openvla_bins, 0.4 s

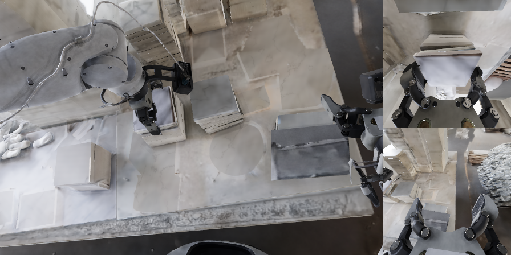R 278 -70 492, -9 -77 63, 95 -25 -17, 120. L -89 -41 743, 26 35 90, 13 91 -40, 111. Camera 732, -26 -35 -90

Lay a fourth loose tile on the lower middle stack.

128 128 128 128 128 128 255 129 129 132 128 128 128 170
